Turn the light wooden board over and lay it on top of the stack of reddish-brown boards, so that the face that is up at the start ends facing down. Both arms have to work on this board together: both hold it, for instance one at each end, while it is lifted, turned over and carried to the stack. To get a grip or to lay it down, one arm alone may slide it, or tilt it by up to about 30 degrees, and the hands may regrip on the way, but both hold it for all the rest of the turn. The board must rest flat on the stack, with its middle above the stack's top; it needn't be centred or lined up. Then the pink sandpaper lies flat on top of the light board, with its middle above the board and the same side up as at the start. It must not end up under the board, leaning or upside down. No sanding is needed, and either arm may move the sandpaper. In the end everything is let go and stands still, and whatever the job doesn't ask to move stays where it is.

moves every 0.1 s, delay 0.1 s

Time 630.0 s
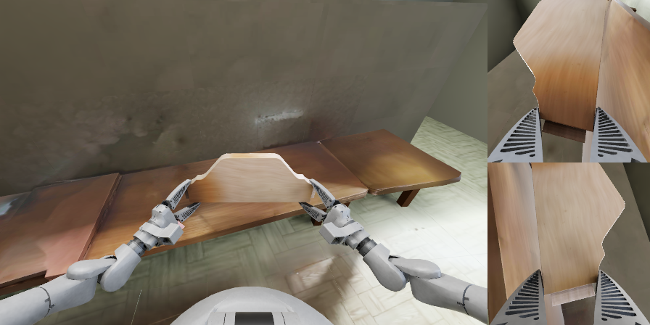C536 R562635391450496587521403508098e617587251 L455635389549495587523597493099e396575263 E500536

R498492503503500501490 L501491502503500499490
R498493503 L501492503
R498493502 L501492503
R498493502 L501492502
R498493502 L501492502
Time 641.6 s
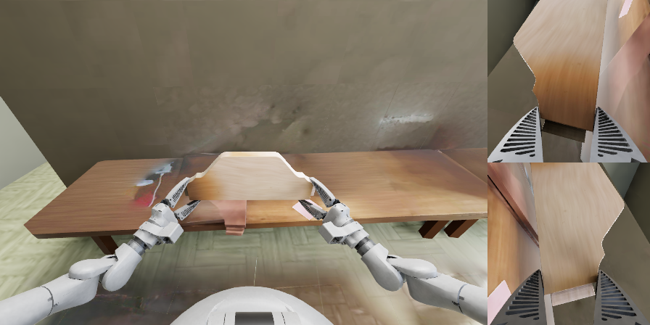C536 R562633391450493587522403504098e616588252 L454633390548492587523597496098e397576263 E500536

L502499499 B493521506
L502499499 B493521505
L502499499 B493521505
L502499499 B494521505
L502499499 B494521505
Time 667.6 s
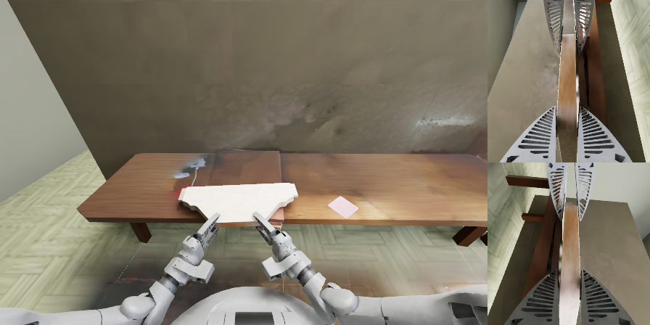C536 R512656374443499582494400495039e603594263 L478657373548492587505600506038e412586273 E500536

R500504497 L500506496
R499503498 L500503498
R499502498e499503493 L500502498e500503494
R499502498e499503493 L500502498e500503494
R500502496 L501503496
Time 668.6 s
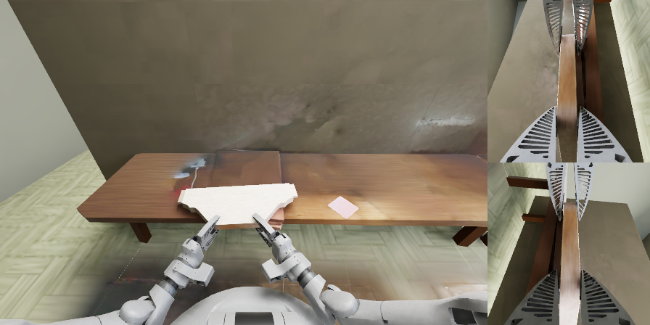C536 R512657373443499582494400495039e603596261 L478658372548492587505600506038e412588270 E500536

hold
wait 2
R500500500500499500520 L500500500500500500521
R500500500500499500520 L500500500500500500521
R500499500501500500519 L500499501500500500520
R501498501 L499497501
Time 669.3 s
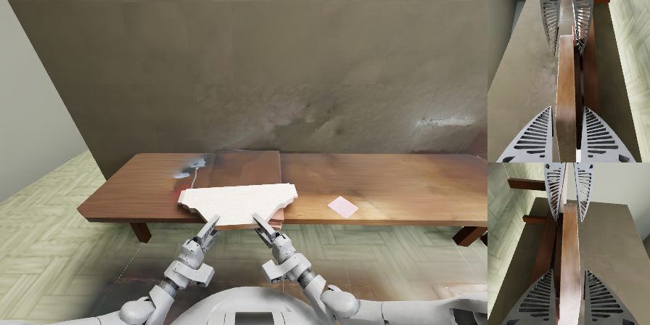C536 R512657373442500582494400495055e603596261 L478659372548493587505600505055e412588270 E500536

R500498501 L499497501
L499496501
L499497501
R503499497 L498498498
R504499494 L496499495
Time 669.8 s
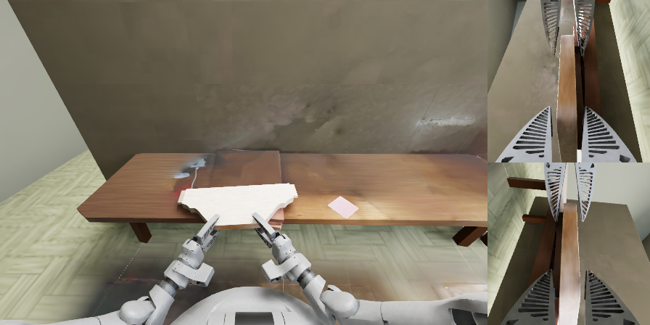C536 R512657373443499582494400495057e603596261 L478659372548493587505600505057e412588269 E500536

R507501487 L493500488
R510501481 L490500483e491502480
R514501476e514496477 L487500478e488501475
R517499474e516495474 L486507469
R525497476 L481499475
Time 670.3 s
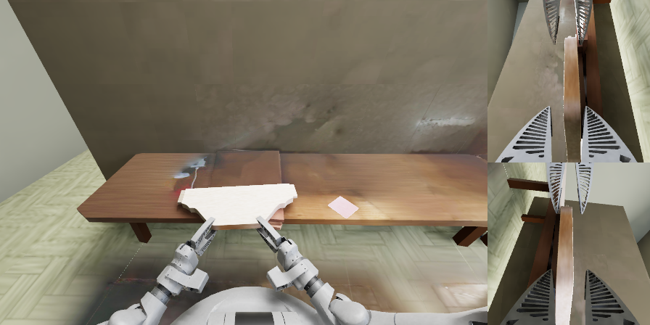C536 R517655366442498582494400493057e607594256 L474657365548492587505600506058e408588263 E500536

R529489483 L476490483
R521489494 L483492491e488493483
R524484501498501500505 L477487497e484489482
R532476505497502501505e525477485 L471484493
R534479511495504501508e523478485 L468480498
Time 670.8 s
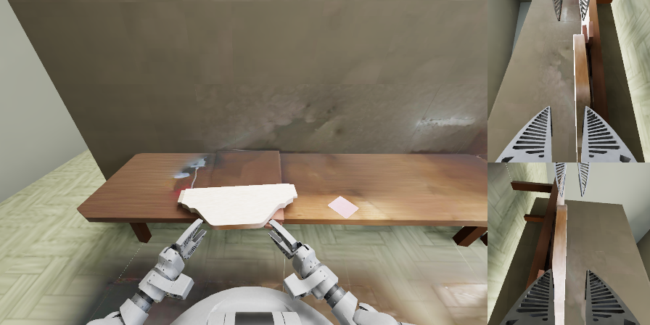C536 R529649362443500582494400496060e617587250 L463651360548492587505600506058e400582256 E500536

R526493504491504501507 L469479504
R521493507492505502500 L472480506e486481491
R520492512492506502507 L473481508e488483490
R519496514490507502506 L476487504
R519495516490508502500 L476484507
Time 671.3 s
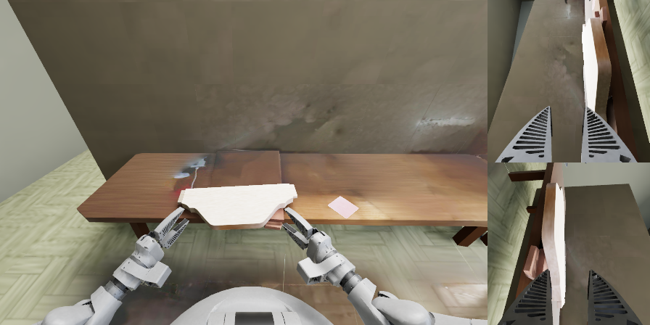C536 R541644366451510587497401510070e626578246 L449640364548492587505600506058e391571253 E500536

R521492520488509502507 L474481511
R524492523486510502507 L473479513e493485495
R516491516492507501500 L482485510e496493493
R516491517492507502508e504493501 L490501498
R523494522487510503507e504491504 L491500500
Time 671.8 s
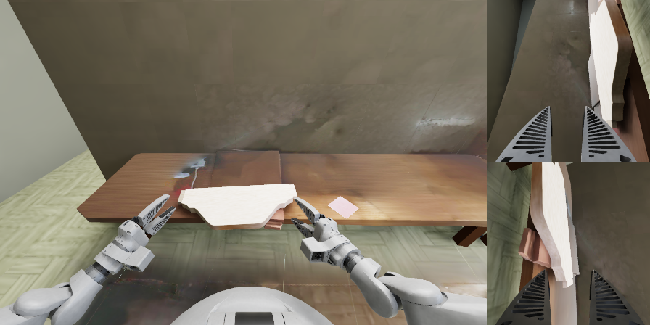C536 R550642375464526589504405530078e630570248 L438630369548492587505600506058e388564252 E500536

R525498519484511503510 L492497503
R525496520484511503507 L496498502e500504492
R525489525486511503510 L498499502e501506490
R525488525486511503507 L501509494
R525489519486511503508 L501506496
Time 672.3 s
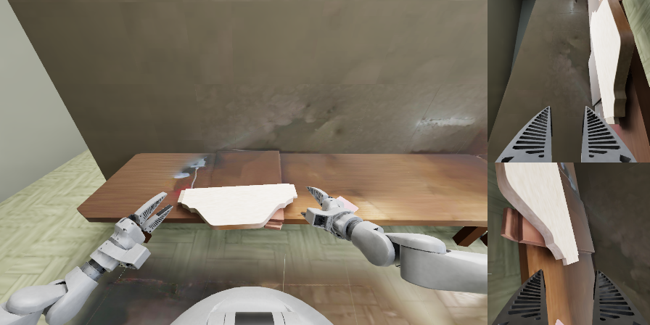C536 R564642385479550584517417554093e632566253 L436629370548492587505600506058e388564250 E500536

R524490514486511503506e496501517 L500502499
R524493504486511503507e496501514 L499498501
R524504489484512504505 L499498501e502506490
R523504483484511504505 Le502508489
R524497485486511503500 L502510494
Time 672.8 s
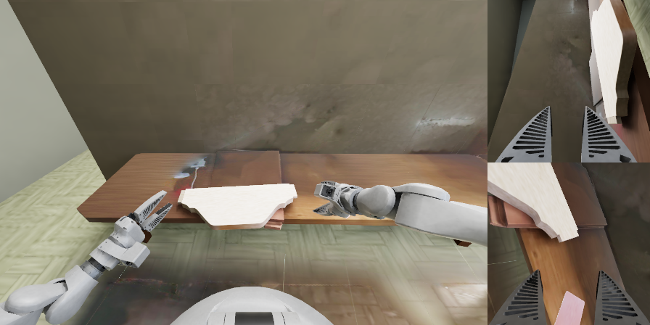C536 R577641386492571570535436569102e631565261 L436628370548492587505600506058e388565248 E500536

R525498483485511503505
R525498483485511503500 L499497501
R526497485486512503505e495500515 L500497501
R525497485486512503500e494500517 Le502506491
R524501481484512504505 Le502507491
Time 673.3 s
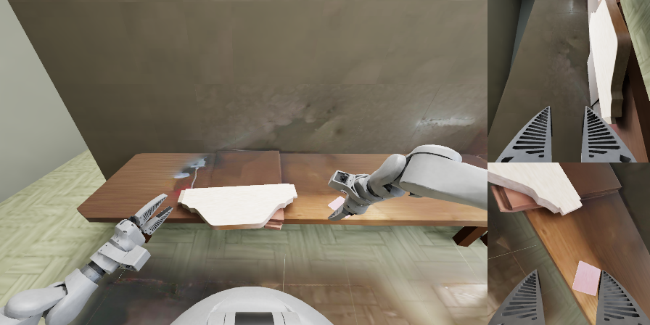C536 R590642376500587549552458575108e630562268 L436629370548492587505600506058e388566247 E500536

R524499482485512504500 L500505497
R524496485486512503505
R523497484485511504500 L499499501
R523490492488511504505 L499498501
R520489496491510503500
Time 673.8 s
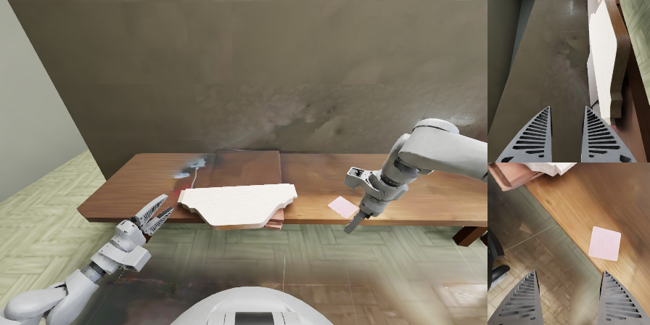C536 R603647363501598520568485571115e628557276 L436630369548493587505600505058e389568245 E500536

R517486502494508502500 Le502506492
R508488504497504501500 Le503507491
R505492502497503501500 L500504498
R505495498496504502500 L499500500
R506495499497504501500 L499497501
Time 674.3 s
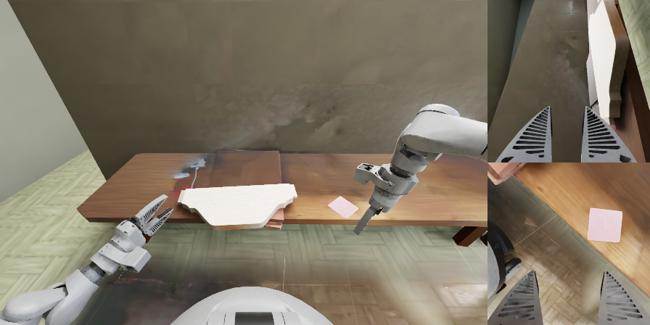C536 R610645360500600507577495564117e628549282 L436631369548493587505600505058e389569243 E500536

R505497499497503501500 L499497501
R503496500498502501500
R502496501
R502498500498501501500 Le503506493
R503499498497502501500 Le503506492
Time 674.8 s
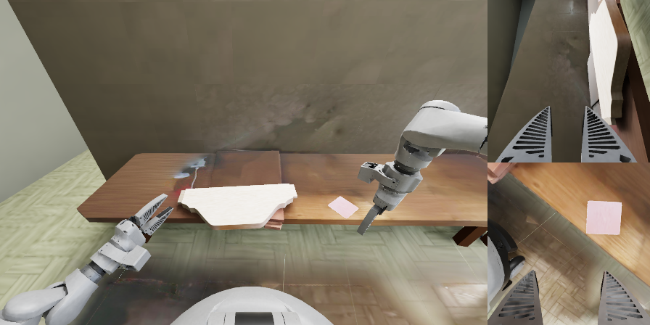C536 R612645358500600502579499562117e627547284 L436629369548493587505600506058e389570243 E500536

R502497501498502501500 L501503498
R502498500
R500498501e501492501
Re501493501
R499494507
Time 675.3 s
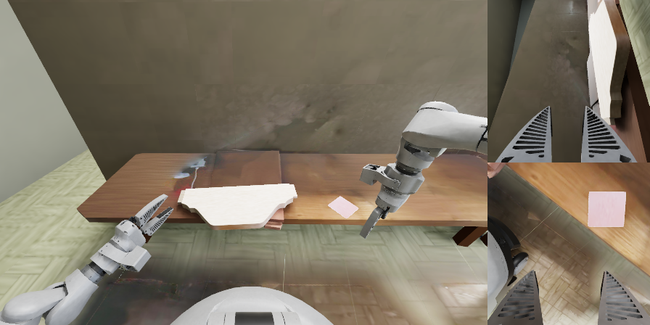C536 R614645357499600499580501560117e627546285 L436630369548493587505600505058e390571241 E500536

R499497505
R499497504
R498499501
hold
hold
hold
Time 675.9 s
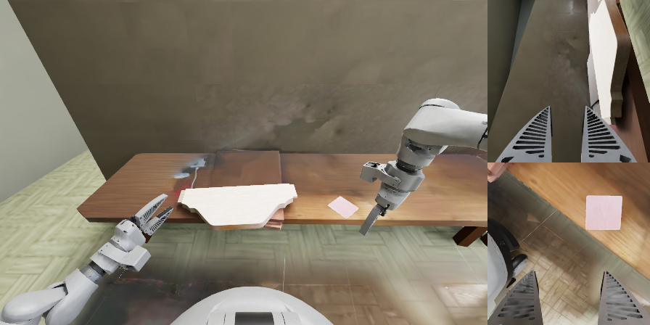C536 R613644358499600500580501560117e627545285 L436630369548493587505600505058e390571241 E500536

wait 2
B503502500
B508502500
B513502500
B517502500
B520502500
B521502500
B521501500
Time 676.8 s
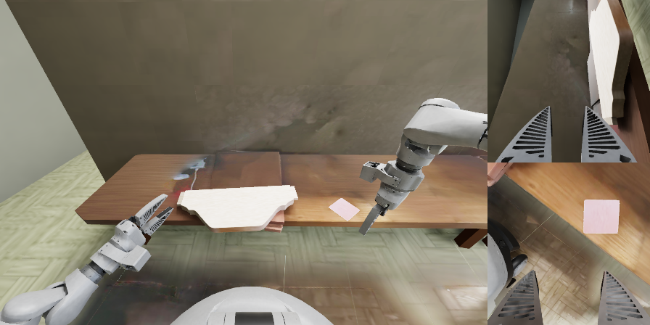C536 R613644358499600500580501560117e627545285 L436630369548493587505600505058e390571241 E500536

B522501500
B522501500
B522501500
B522501500
B521501500
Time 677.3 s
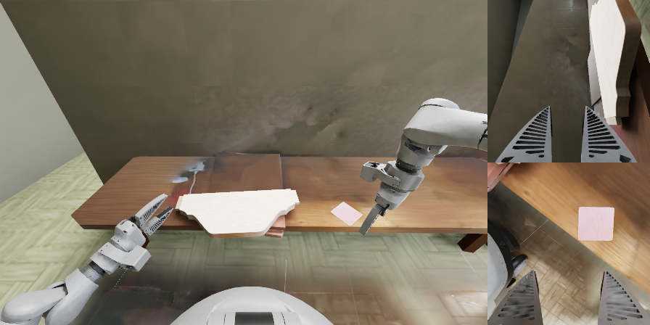C536 R613644358499600500580501560117e627545285 L436630369548493587505600505058e390571241 E500536

B521501500
B521501500
B521501500
B522501500
B522501500
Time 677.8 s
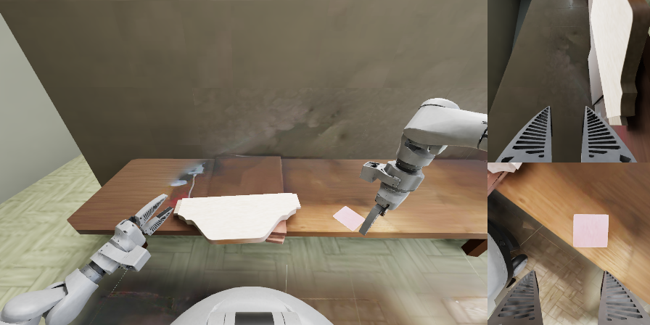C536 R613644358499600500580501560117e627545285 L436630369548493587505600505058e390571241 E500536

B522501500
B522501500
B521501500
B521501500
B521501500
